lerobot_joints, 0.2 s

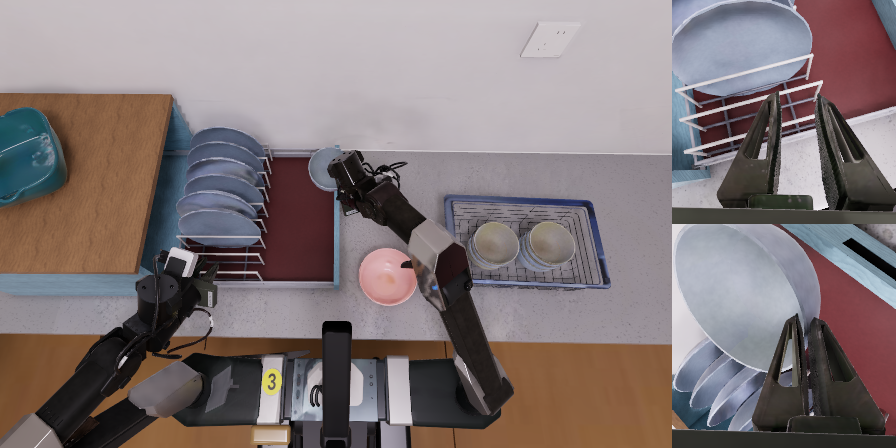R joints 38 132 -124 40 -11 104, 454 -12 175, 56 26 -79, -75 -25 -61, 3. L joints -31 53 -44 20 15 -6, 223 253 270, 80 -23 -56, -28 -96 0, 19. Camera 5 -1 1025, 38 0 -92, 1 -100 1
{"right_j1.pos": 38.2, "right_j2.pos": 132.1, "right_j3.pos": -124.3, "right_j4.pos": 39.9, "right_j5.pos": -10.8, "right_j6.pos": 103.8, "right_grip.pos": 4, "left_j1.pos": -30.6, "left_j2.pos": 53.3, "left_j3.pos": -43.9, "left_j4.pos": 19.7, "left_j5.pos": 14.7, "left_j6.pos": -6.1, "left_grip.pos": 22}

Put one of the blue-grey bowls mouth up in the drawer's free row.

{"right_j1.pos": 43.4, "right_j2.pos": 138.7, "right_j3.pos": -130.5, "right_j4.pos": 40.1, "right_j5.pos": -11.0, "right_j6.pos": 103.8, "right_grip.pos": 0, "left_j1.pos": -31.0, "left_j2.pos": 53.0, "left_j3.pos": -43.9, "left_j4.pos": 19.5, "left_j5.pos": 14.8, "left_j6.pos": -6.0, "left_grip.pos": 23}
